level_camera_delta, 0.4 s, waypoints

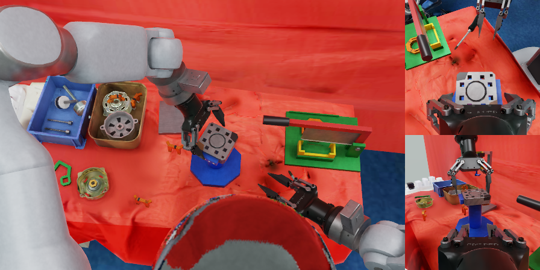R 150 981 391, -70 33 63, 67 0 75, 35. L 30 973 487, 42 88 -22, -48 1 -88, 101. Camera 1107, 0 89 46, 100 0 0

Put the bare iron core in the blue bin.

R500500500500500500499 L506512496500500500459
